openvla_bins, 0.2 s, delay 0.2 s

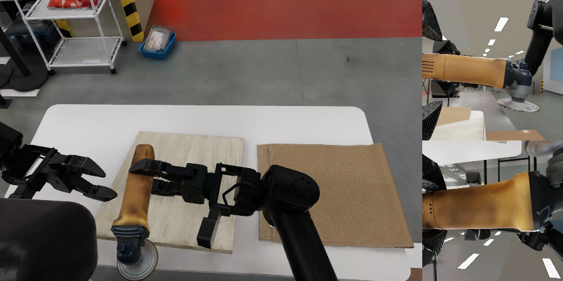R -172 78 708, -98 -12 16, -6 -61 -79, 49. L -211 101 703, 96 17 -23, 7 64 77, 83. Camera 886, -7 -59 -80

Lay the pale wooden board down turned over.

132 115 123 130 138 140 17 109 136 137 124 120 121 224
